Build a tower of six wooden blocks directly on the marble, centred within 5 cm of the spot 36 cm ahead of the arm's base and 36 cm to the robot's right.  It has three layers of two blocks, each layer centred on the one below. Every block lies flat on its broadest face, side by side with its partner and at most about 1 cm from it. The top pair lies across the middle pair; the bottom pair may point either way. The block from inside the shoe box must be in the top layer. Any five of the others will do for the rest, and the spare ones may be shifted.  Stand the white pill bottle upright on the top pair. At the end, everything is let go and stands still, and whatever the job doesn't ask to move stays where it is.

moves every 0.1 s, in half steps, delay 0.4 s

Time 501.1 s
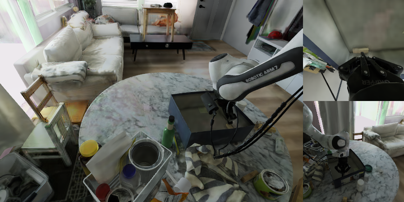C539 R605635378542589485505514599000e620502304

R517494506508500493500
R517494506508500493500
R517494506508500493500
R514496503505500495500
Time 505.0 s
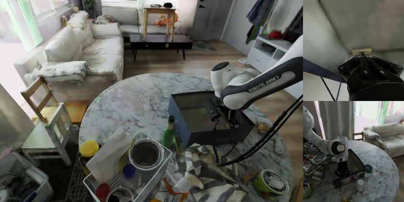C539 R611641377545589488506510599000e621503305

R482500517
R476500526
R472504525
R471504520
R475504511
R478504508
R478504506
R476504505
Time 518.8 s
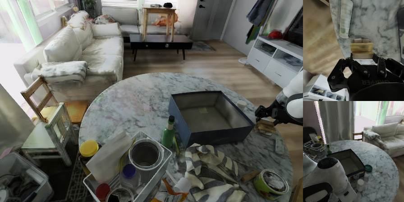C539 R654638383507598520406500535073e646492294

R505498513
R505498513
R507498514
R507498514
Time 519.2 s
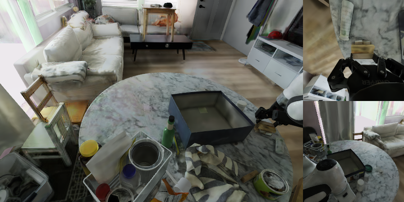C539 R654639382507598520406499535073e646492295

R505498513
R504498511
R502500509
R501502504
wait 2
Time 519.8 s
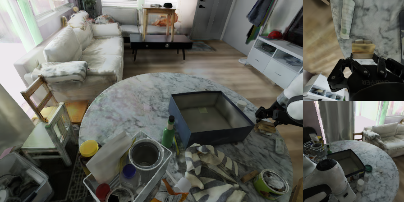C539 R654638383507598520406500533073e646492295

hold
hold
hold
hold
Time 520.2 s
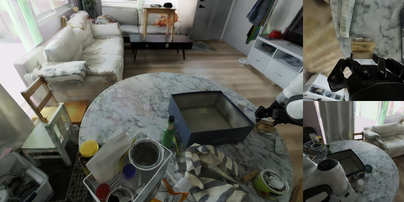C539 R654639384507598520406500533073e647493295

hold
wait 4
R496496489
R494494480
R494502480
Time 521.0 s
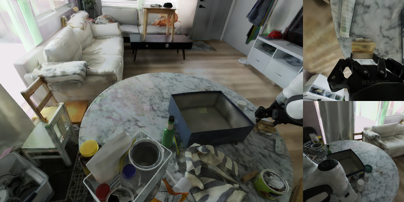C539 R655639384507598520406500533073e647493295

R496508483
R495506487
R496504489
R496502491500502502515
R496502491500502502515
R496502491500502502515
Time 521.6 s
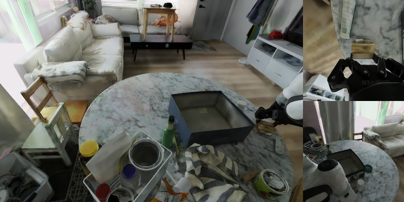C539 R654640383507598519406501533073e646493295

R496502491500502500509
R496502491
R495500493
R497498495
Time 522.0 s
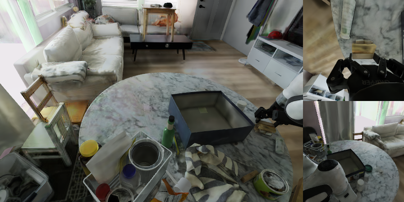C539 R655640383507598519406500533088e646493296

R498498500
R500496500
R500496502
R500496502
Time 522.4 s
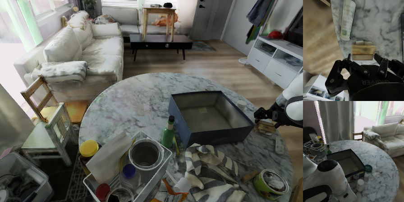C539 R654640382507598518406501533088e646493296

R500488500
R500482500
R499470496
R499462494
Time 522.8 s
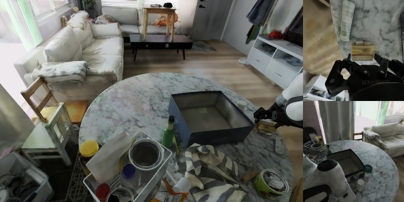C539 R654640382507598518406501534088e646493295

R490434498498500502500
R483410504493502503500
R470410524489504504496
R462420543487506503500
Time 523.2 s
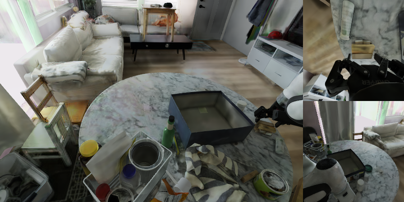C539 R654637382508598520406500534088e645491293

R454436562487506505500
R463462558487506505500
R456478564486508507500
R450486571484512509500
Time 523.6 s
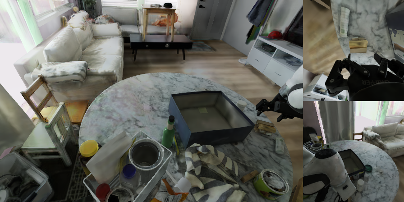C539 R650625384508598518408500538084e643487287

R439492583483514511500
R448498573486510509500
R448508573486510509500
R451516565486512509500
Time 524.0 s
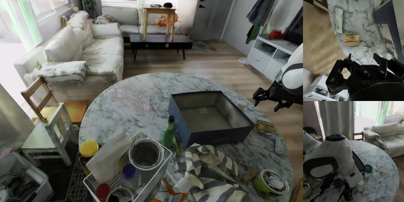C539 R645617391507599513409501541084e642487286

R454518564485512511500
R456518560486510509500
R462516551486508509500
R468522542488508508500
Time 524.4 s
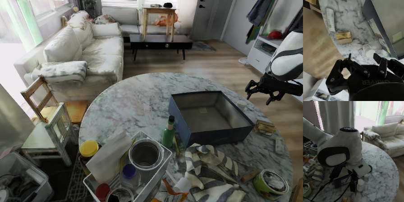C539 R638615399505600508411501546084e641490292

R472526533490506508500
R476530526492506509500
R479530522492506507500
R482528519492504507500
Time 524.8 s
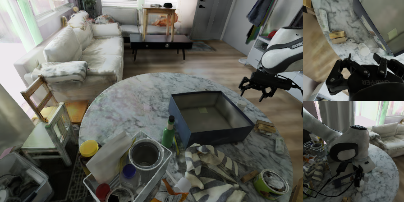C539 R633615405503600504413501550084e640494297

R483526513492504507500
R486524507492502507500
R489520506493502505500
R490516506493502505500
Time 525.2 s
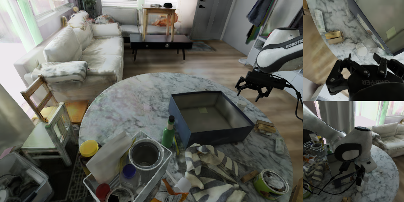C539 R631618407502600503414501552084e640496300

R490514506495502505500
R490512508495502505500
R490512508495500505500
R490512508495500505500
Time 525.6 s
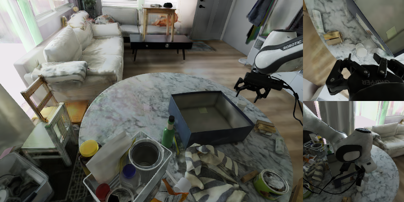C539 R631619407502600502415501552084e640497302

R492512509495500505500
R494510507
R499506506
hold
hold
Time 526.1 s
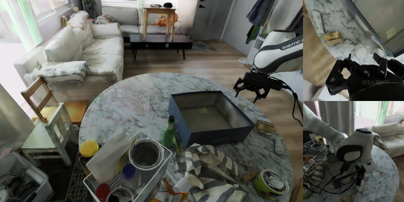C539 R630620407501600500415501553084e640498303

R503496497
R503496497
R501496496
R501496496
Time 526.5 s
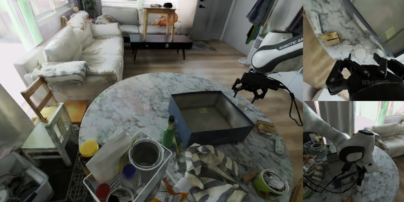C539 R629622408500600499415500553084e640499304

R501496496
R501496496
R501496496
R501496496
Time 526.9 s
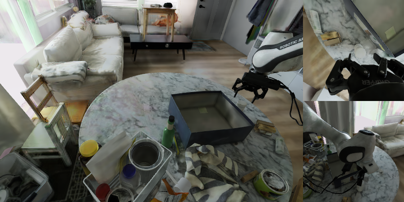C539 R630621408499600499415500553084e641499304

R501498496
R501498496
R501498496
R501500496
R501500496
R501502496
R501502496
R502512498
R504522501
R505534503
R506540510
R505538513
R504540519
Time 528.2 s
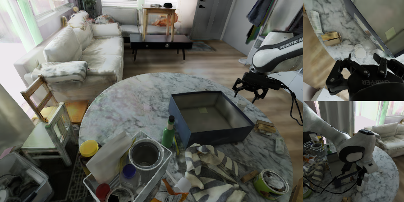C539 R630622407500600499415500552084e641499304

R504538521
R504536521506500499500
R504534521506500499500
R504534519507500497500
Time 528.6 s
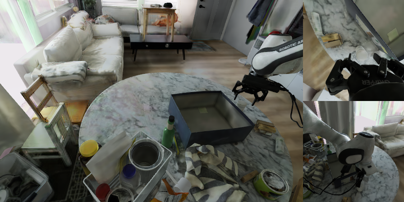C539 R630625406499600497415501553084e641500305

R503534515
R503530513
R503524513
R503518515
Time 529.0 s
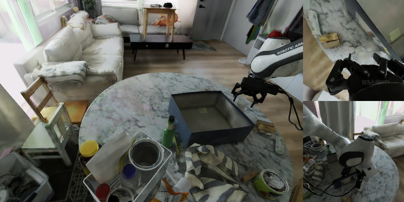C539 R630628406499600497415500553084e641501306

R504516517
R504514519
R504514519
R503514515
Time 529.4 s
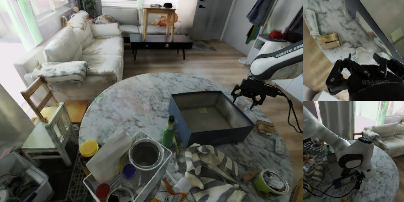C539 R630630406499600498415500553084e641502307

R501512513
R500506508
R501502506
R501496506
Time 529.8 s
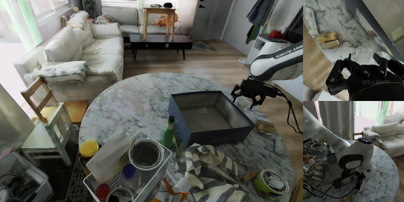C539 R631631407499600499415499553084e641502307

R501496506
R501496504
hold
hold
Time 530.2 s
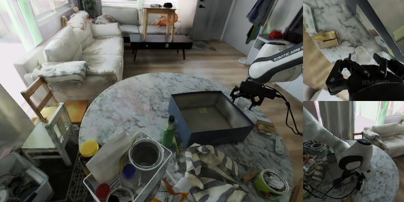C539 R630632407500600500415500552084e641503308

hold
hold
hold
hold
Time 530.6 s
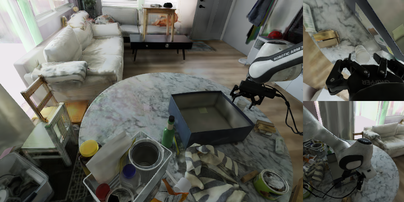C539 R631631408500600501415500553084e641503308

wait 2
R500500498498500502460
R500500498498500502460
R500500498498500502460
R498500500500500502460
R498500500500500500460
R498500500500500500460
